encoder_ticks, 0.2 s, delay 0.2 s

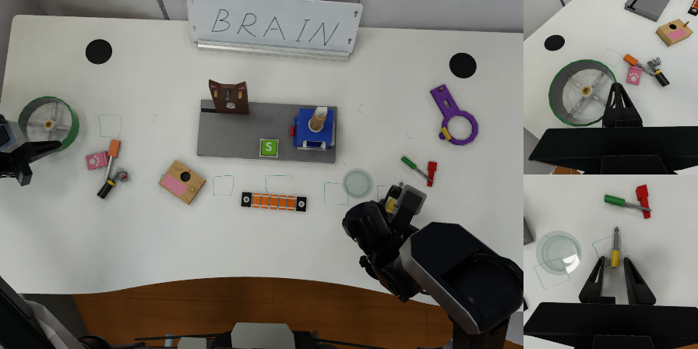R joints 34 121 -21 -39 -37 52, 294 -245 18, 59 -29 -76, -44 -90 0, 36. L joints 35 138 -84 36 -58 95, 391 433 61, 42 -70 -58, -85 -52 1, 3. Camera 195 14 951, 17 1 -99, 3 -100 0
2438,3421,1807,1601,1622,2636,36,2443,3617,1089,2458,1386,3131,3

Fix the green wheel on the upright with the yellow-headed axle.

2432,3420,1804,1606,1632,2633,0,2443,3617,1089,2458,1386,3131,0
